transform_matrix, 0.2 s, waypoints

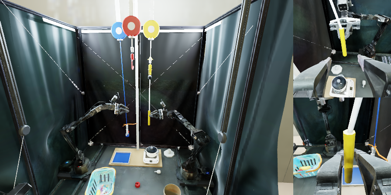R 170 -127 518, -6 100 -5, 100 6 -3, 18. L 127 67 579, 25 -96 -14, -97 -24 -6, 48. Camera -999 -168 1026, 96 6 -28, 6 -100 1
right matrix: 0.029 0.998 -0.062 0.170 0.050 0.060 0.997 -0.127 0.998 -0.032 -0.048 0.518; gripper: 0.018
left matrix: -0.020 -0.969 0.247 0.127 -0.153 -0.241 -0.958 0.067 0.988 -0.057 -0.143 0.579; gripper: 0.048

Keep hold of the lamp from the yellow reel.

right matrix: 0.051 0.994 -0.095 0.168 0.069 0.091 0.993 -0.108 0.996 -0.057 -0.064 0.431; gripper: 0.000
left matrix: -0.008 -0.929 0.371 0.152 -0.012 -0.371 -0.929 0.028 1.000 -0.012 -0.008 0.626
